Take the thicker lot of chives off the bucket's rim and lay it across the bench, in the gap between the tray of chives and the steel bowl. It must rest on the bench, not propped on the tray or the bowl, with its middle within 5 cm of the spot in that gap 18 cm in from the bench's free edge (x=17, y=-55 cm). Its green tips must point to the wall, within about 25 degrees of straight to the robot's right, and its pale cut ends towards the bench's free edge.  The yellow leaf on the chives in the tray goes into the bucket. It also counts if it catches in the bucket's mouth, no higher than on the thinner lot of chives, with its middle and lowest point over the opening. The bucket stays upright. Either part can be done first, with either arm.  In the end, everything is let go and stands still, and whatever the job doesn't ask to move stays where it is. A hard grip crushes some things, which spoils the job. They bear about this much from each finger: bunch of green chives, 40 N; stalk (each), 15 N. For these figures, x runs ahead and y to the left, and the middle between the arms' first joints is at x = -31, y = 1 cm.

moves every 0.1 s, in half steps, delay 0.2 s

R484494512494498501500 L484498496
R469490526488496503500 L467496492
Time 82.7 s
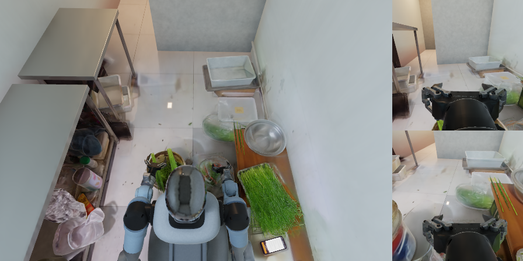C560 R550857389492559580599498512104e562805239 L441818389516527595599501484104e423796227

R442474548484492504500e643502609 L451496485e447472486
R423472556479492505500e746462686 L444496483e440466484
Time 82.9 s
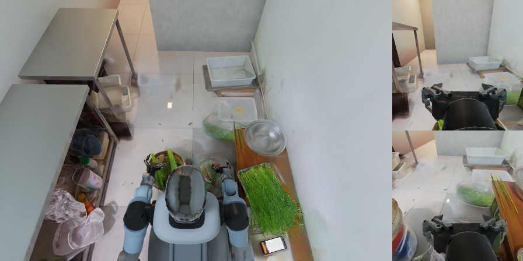C560 R547857391490563577599499513104e565806243 L439817389516527595599500484104e421795226

R404480553469484500500e741432753 L444498483
R385488549458482498500e686410800 L444496483
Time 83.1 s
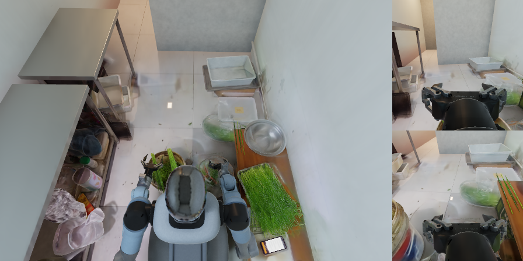C560 R542855395487565575599504513104e574806251 L435817387516527595599500484104e417793225

R380496540453482495500e613408804 L442498482
R382500538451482494500e552406790 L440498482
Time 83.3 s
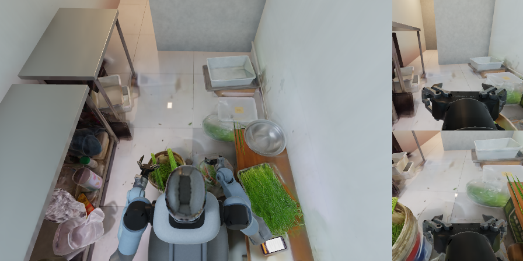C560 R532852400482569570598509517104e591803269 L429816386516527595599500483104e414790223

R378500533453484493487e498416756 L447500484
R380496530460484496487e457426717 L453498487
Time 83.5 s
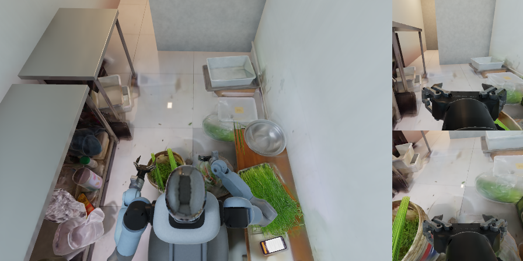C560 R516852403476580555597515522104e599795298 L422815384516527595599500483104e412787222

R376494525471486499479e432446663 L473500492
R386502516475490500486 L489502497
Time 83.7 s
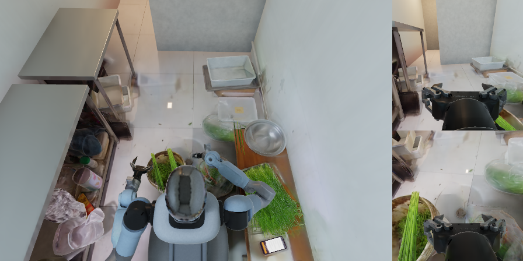C560 R503852405473588539595518525094e596789319 L418815382516527595599500483104e411786221

R386510504473490500483
R387510501474490502490e414448602
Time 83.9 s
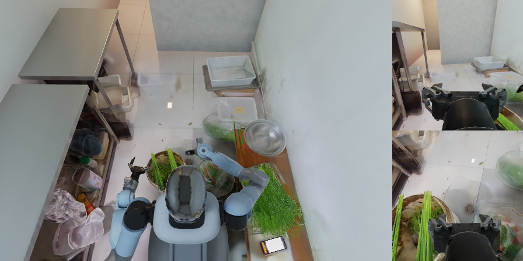C560 R493852405471590532594521526085e591785331 L417815382515527595599501484104e410785220

R400510504478492501487e419440590
R411510506480494501492
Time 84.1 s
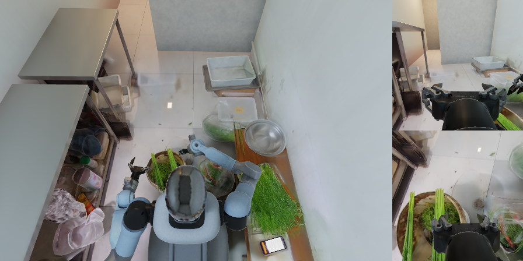C560 R480853404469593521593525528076e581782341 L417815382516527595599501484104e410785220

R434508506484496500491
R452506506487496499495e446446547
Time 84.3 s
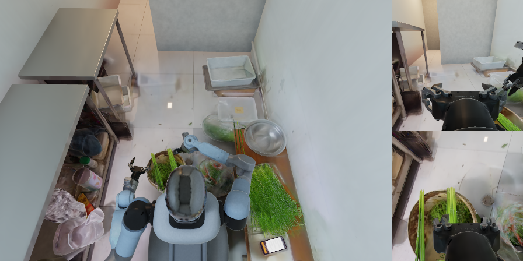C560 R467854403467594510591530528067e571775351 L416815382516527595599501484104e410785220

R482506509e474462527
R496502509
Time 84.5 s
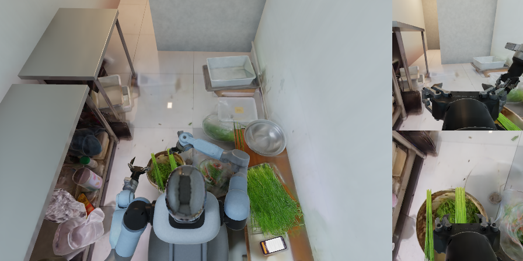C560 R461855403466594504591532528063e566771355 L416815382516527595599501484104e410785220

R503502503
hold
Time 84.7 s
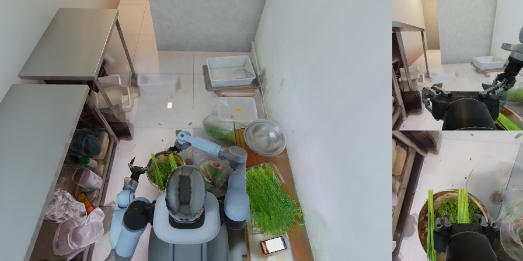C560 R461855404467594504591531528063e564768357 L416815382516527595599501484104e410785220

hold
R495518497
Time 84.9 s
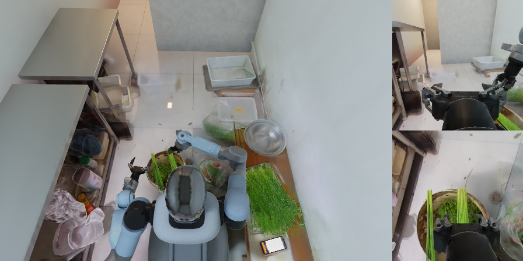C560 R461855404467594504591531528063e564768357 L416815382516527595599501484104e410785220

R490538494500498500500
R487554491
R487556491500496500500e478488510
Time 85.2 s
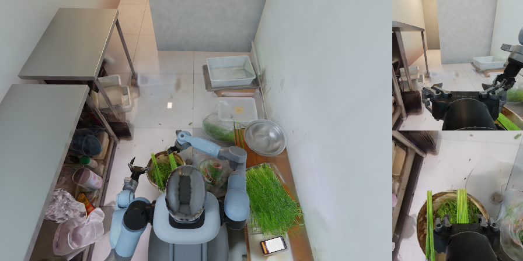C560 R460858404467594504591531529063e563770357 L416815382516527595599501484104e410785220

R488550495e477478516
R495542505
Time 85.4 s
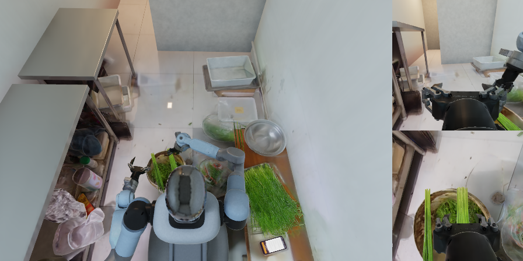C560 R458864402466594503590532530063e560770357 L416815382516527595599501484104e410785220

R491536506
R490534500
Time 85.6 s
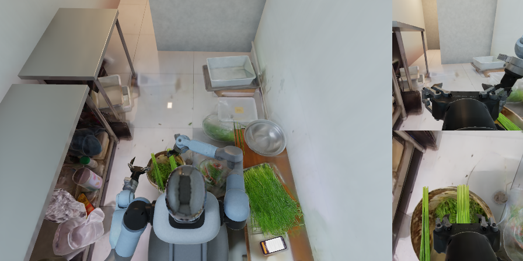C560 R457867403466594503590531530063e559769358 L416815382516527595599501484104e410785220

R496522499500500500463e483480513
R500508500500500500463e490466517
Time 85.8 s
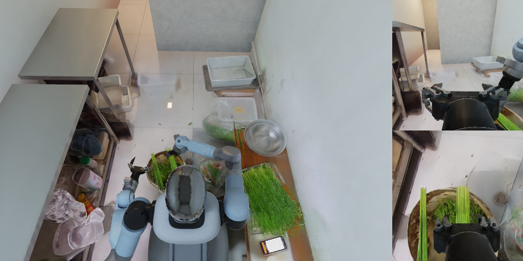C560 R456871403467594504590531531063e556769358 L416815382516527595599501484104e410785220

R506498507501500498474
R500496502500500500487
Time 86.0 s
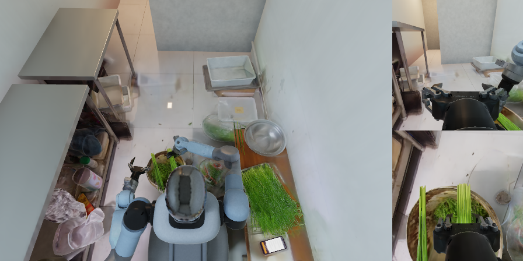C560 R456873403466594503590531530039e555767359 L416815382516527595599501484104e410785220

R498498499500500500488
R498498500500500500488e495488505
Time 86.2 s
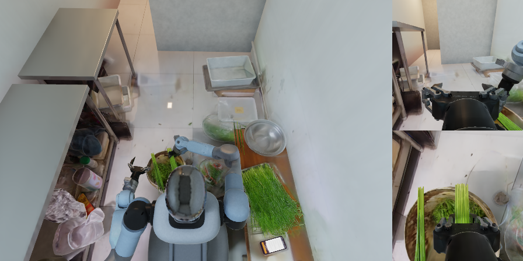C560 R456873403467594504590531530039e555766360 L416815382516527595599501484104e410785220

Re495488505
hold
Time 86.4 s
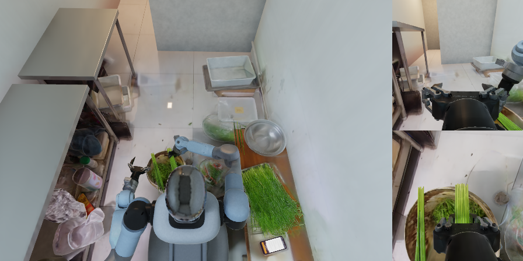C560 R456873403467594503590531530039e555765360 L416815382516527595599501484104e410785220

hold
hold
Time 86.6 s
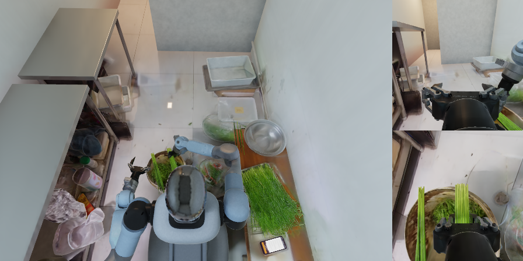C560 R456872403467594504590531530039e554764360 L416815382516527595599501484104e410785220

R502478500
R504456499
R523430502502492500490
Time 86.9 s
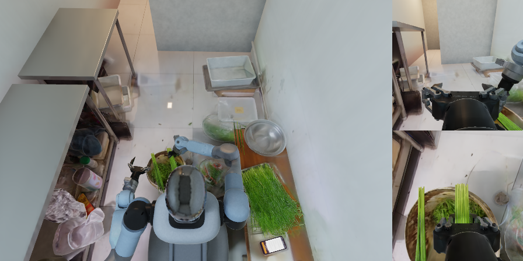C560 R456871402467594503590531530039e555763361 L416815382516527595599501484104e410785220

R541418500503484497490
R576436500507470494490e561414514
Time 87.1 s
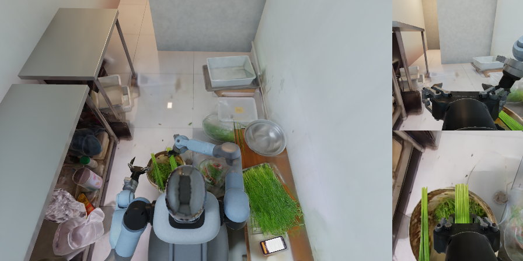C560 R458865402467594503590531532039e559760362 L416815382516527595599501484104e410785220

R597460492509458494490e547362521
R625488489510452489490
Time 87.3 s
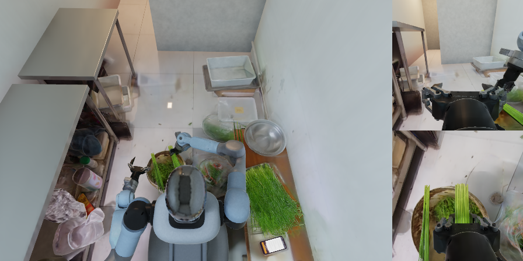C560 R462859403467594502587530538039e562754363 L416815382516527595599501484104e410785220

R632500494513450486490
R631506488509452487490
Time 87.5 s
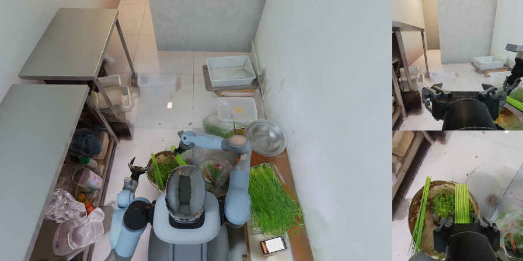C560 R475855402469595500578525558039e568738365 L416815382516527595599501484104e410785220

R626506485508452490490
R625504487508452490490
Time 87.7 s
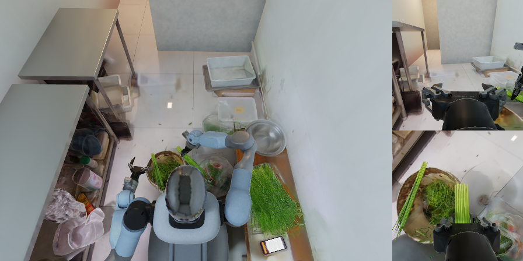C560 R488856400473596498566520572039e571730364 L416815382516527595599501484104e410785220

R622504486508454492490e525436485
R620506486508454492490e515434486
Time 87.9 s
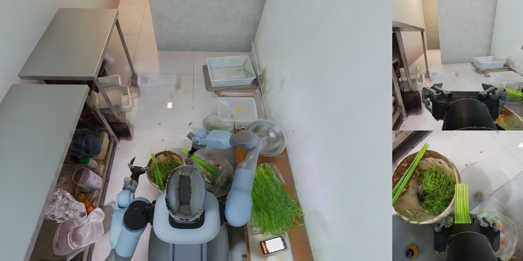C560 R497856400476597497556516582039e574726363 L416815382516527595599501484104e410785220

R630510486510452489490
R626520483508458492490
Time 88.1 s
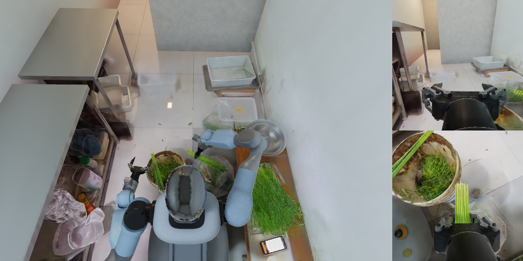C560 R512857398480598497536510593039e578719361 L416815382516527595599501484104e410785220

R620530476505462495490
R613540474505468497490
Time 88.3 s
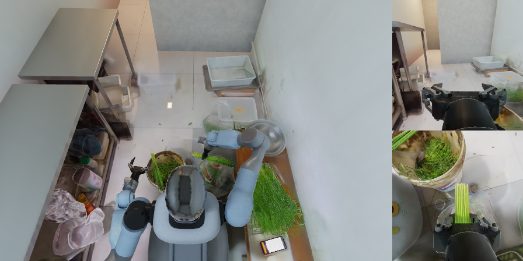C560 R525859397484599498520506598039e580715360 L416815382516527595599501484104e410785220

R607546473505474497490
R598552471503476497490
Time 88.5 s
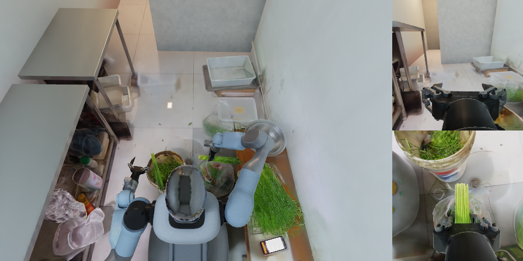C560 R536863395485599498507503600039e584715358 L416815382516527595599501484104e410785220

R592554473501478498490e541532482
R576544483502486500490e537530483
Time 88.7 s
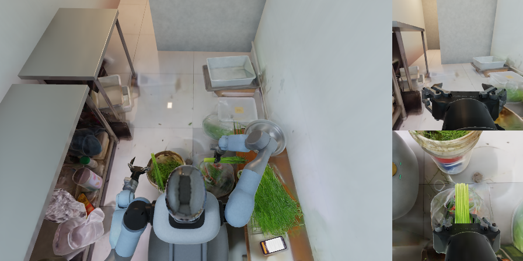C560 R545868392485599498496501600039e588716356 L416815382516527595599501484104e410785220

R556532486502492500490
R530516495502494500490
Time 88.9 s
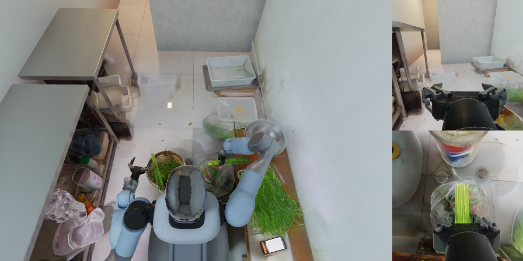C560 R554873390486599498490501600039e590719355 L416815382516527595599501484104e410785220

R514504497
R506500500
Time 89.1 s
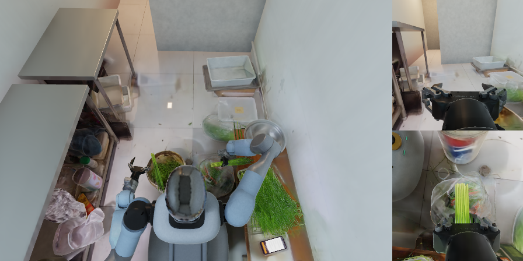C560 R556875389486599498488500599039e592720354 L416815382516527595599501484104e410785220

R504500501
R504500501
